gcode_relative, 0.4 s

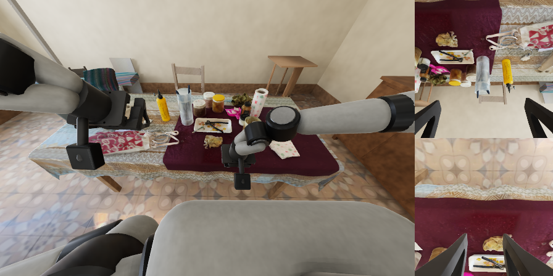R 330 -37 230, 17 1 -99, 0 100 1, 37. L 314 254 442, 55 -5 -84, 5 100 -3, 89. Base. Camera 63 59 648, 69 0 -72, 1 -100 0

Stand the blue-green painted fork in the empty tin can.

T1 G91 G1 X0.0 Y0.0 Z0.0 A0.0 B0.0 C0.0 S36.3
T2 G91 G1 X0.0 Y0.0 Z0.0 A0.0 B0.0 C0.0 S89.3
M100 (base) 19.9 3.6 0.1
